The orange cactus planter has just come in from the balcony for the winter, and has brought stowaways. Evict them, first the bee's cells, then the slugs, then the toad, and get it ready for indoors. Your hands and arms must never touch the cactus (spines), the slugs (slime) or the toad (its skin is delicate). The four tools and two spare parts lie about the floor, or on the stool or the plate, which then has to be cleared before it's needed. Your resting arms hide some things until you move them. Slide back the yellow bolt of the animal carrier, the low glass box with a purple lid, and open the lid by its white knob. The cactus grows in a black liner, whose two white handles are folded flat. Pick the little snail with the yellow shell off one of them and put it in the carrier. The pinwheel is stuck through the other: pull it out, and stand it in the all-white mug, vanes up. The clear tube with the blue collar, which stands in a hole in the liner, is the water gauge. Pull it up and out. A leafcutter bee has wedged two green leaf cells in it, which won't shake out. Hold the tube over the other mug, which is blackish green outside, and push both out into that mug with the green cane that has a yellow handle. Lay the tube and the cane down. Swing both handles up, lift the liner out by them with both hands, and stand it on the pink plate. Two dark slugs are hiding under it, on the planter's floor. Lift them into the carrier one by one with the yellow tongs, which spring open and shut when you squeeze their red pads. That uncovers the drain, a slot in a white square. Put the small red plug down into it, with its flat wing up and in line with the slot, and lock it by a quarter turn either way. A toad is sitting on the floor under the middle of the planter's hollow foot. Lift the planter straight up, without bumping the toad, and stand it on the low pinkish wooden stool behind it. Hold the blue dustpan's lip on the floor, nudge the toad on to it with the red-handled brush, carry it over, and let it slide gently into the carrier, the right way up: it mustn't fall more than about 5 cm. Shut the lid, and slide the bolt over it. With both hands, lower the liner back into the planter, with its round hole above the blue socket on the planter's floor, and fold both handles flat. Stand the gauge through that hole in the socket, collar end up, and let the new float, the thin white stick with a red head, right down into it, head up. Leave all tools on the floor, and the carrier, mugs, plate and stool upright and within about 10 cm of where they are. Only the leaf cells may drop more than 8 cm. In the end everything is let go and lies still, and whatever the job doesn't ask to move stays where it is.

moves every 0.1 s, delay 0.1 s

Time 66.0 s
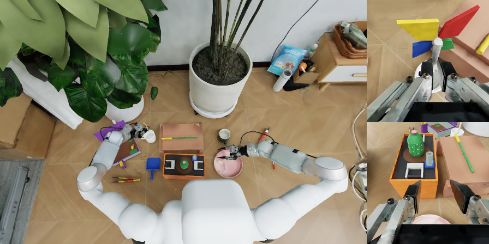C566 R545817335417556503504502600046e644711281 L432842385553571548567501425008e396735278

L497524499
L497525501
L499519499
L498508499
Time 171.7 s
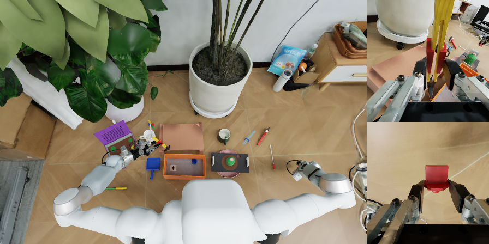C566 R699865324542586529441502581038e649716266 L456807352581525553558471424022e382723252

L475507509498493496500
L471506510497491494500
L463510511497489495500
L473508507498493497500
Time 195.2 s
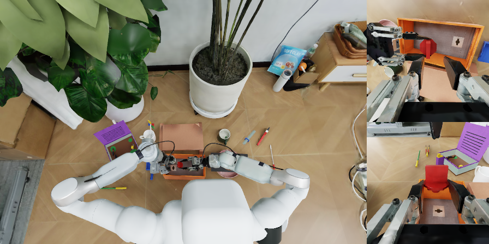C566 R485816318408538496496501600038e628751277 L482803319537593502407537498030e383716264

L504498501
L502499501
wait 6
L505510501499501500500
L509518501
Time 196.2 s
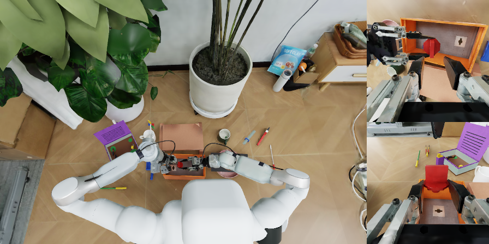C566 R485816318408538496496501600038e628751277 L483803320538592502408538499030e384717266

L509522499
L507519498
L504513498
L503510498500501500500
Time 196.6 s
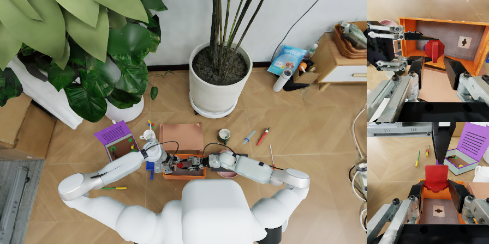C566 R485816318408538496496501600038e628751277 L487810320538592502408538499030e386720269

L503510498
L503510497
L501506498
L501506499
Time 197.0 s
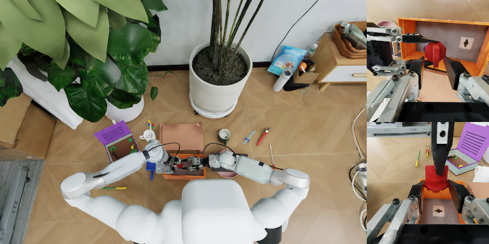C566 R485816318408538496496501600038e628751277 L488813320538592502408538500030e387721270

L502507499
L502509498e502498506
L501508498e502497505
L499504499
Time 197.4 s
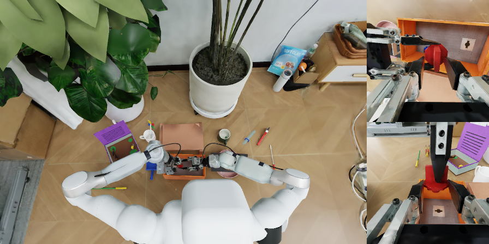C566 R485816318408538496496501600038e628751277 L489815319538592501408538500030e387722271

hold
L500501500499500500470
L500501500499500500470
L499501500500500500479
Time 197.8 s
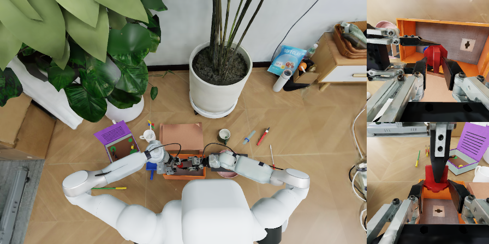C566 R486816318408538496496501600038e628751277 L488816319538593501407538499007e387721272

L500500499500500500493
L501500499500500500494
L500500499500500500494
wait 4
R500500500500500500521
R500500500500500500521
R500500500500500500519
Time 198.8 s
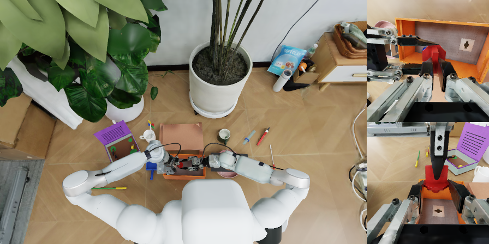C566 R486816318408538496496501600050e628751277 L489816319538592501408538499007e387721272

R500500500500500500507
hold
hold
hold
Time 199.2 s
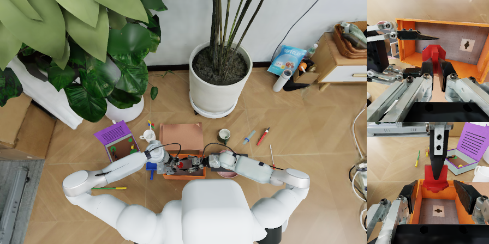C566 R486816318408538496496501600057e629750276 L489816319538592501408538499008e387721272

hold
R514494500
R528489500
R530488501
R528486502498505498500
R531485501496508496500
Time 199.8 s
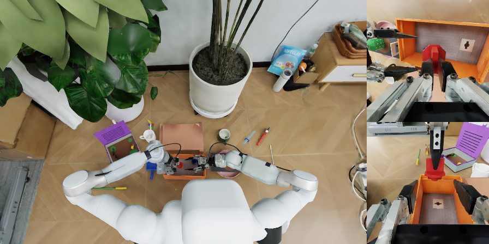C566 R497813318408540498499503600057e635744273 L489816319538592501408538499008e387721272

R526487500497507497500
R520489499496510496500
R520490499493514494500
R522488497492515493500 L492512505500501507493
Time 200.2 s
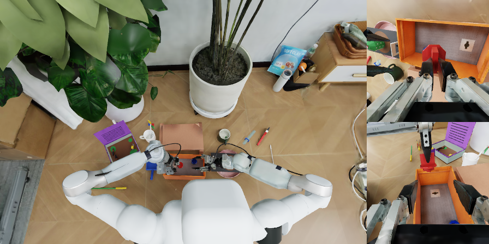C566 R507810320412547509516510598057e643736266 L489816319538592501408538499008e388722274

R521488498493514493500e515480477 L484524510501503515493e515503526
R512490497496508496500e508489484 L490518509501502511493e513502523
R510492498496509497500 L488518509501502512493
R515494501494513495500 L482525512501503516493
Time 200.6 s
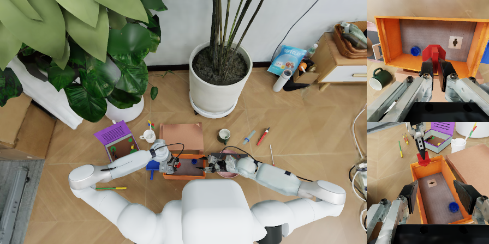C566 R514807321419555519533516593057e648729259 L482824322521598501402521502008e392723280

R511494498495509496500 L491519509500502511493
R505496498496507497487 L492522507500501508493
R505501500495510496487 L490529507500501509493
R505502499495511495490 L490535505500502509493
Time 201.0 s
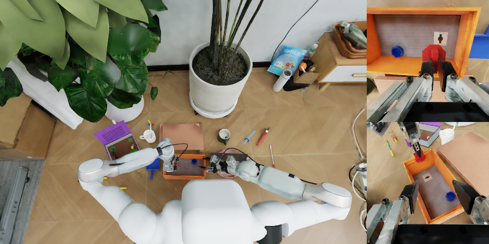C566 R519808321426562526548521585048e649726257 L478833326506600501400506505008e398727287

R502503497495510495500 L494537503500501506493
R500504498495509496500 L498538500
R499504498495509496500 L500539498
R499501499497506497500 L499527499
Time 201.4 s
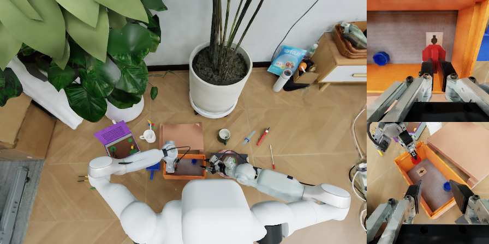C566 R521811322436570531562522575045e648728257 L477848327501600501400501506008e404733290

R498501499497506498500 L499527499
R501504500496509496500 L501532500
R500505499496510496500 L500539497
R497501498497506498500 L499526498
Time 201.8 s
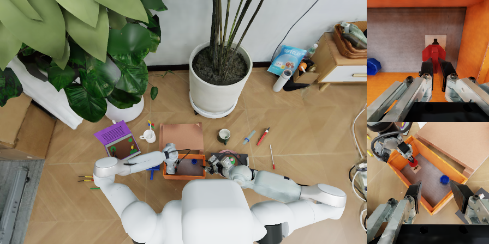C566 R522813322444575535571522566045e646733258 L477860327501600501400501506008e407737291

R500504498495508496500 L499511499
R503508501494514494500 L501502501
R500508499493515494500 L502500501
R499509498492515494500e481527516 L503500500
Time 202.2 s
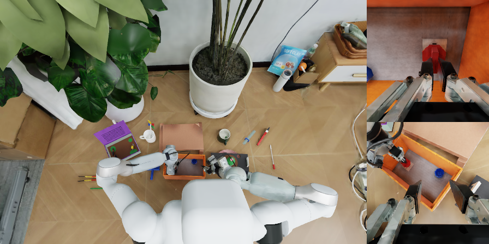C566 R525817322457583536583521551045e642741260 L476862326500600501400500505008e408740291

R500508500492516493500e478526520
R500508501493515493500
R501509501493515493500
R503510501492516493500
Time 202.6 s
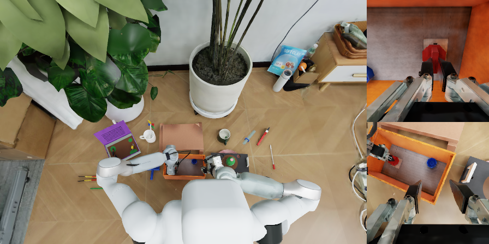C566 R527822321475591534595515528045e633751266 L477862326500600501400500506008e409740291

R500505502496510496500
R500505503497508496500e486507517
R503507501495510495500e485505520
R501506503496510495500
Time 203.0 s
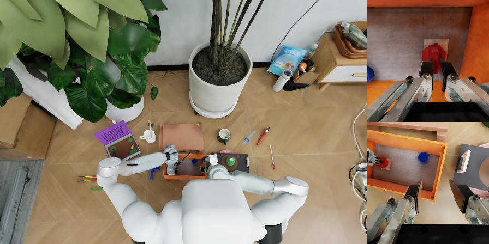C566 R528825321487595529599510512045e625757271 L477862326500600501400500505008e409740291

R502506503496510496500
R502507500495510496500
R503506502495510495500e491471554
R503503505498506495500e494470549
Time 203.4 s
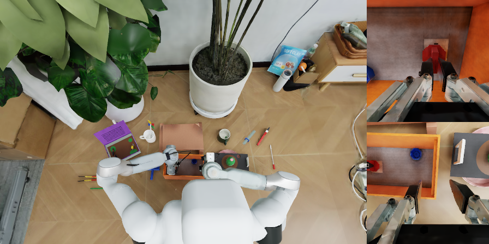C566 R529829319496597522600505497045e620757280 L477862326500600501400500505008e409740291

R504500509501501497500
R501500502
hold
hold
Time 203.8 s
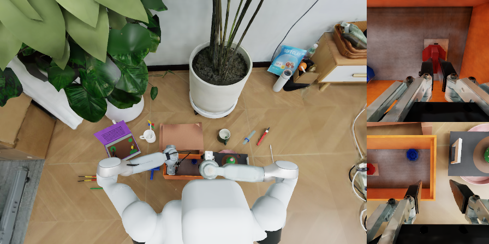C566 R530829321498597523600503496045e619752289 L477862326500600501400500506008e409740291

hold
L498501500
L497502499501500501493
L496502498
L496502496501500500493
L497502497
L497502497
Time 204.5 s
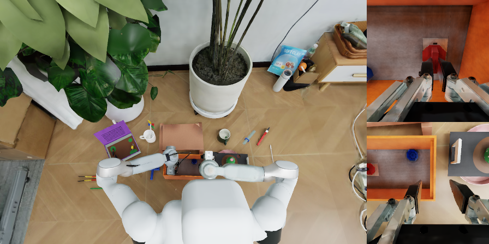C566 R530829321498597523600503496045e619752289 L476863326500600503400500505008e408740290

L499502499
L499502499
L498503499
L498504499
L499504500
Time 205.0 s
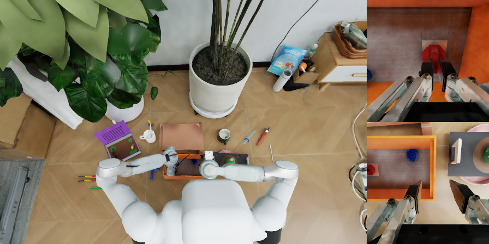C566 R530829321498597523600503496045e619752289 L476864326500600503400500505008e408740290

L499504500
L499504500
L499506499
L499506499
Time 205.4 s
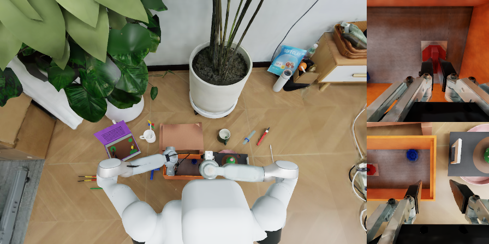C566 R530829321498597523600503496045e619752289 L476865326500600503400500505008e409741290

L499506499
L499506499
L499506499
L499504499
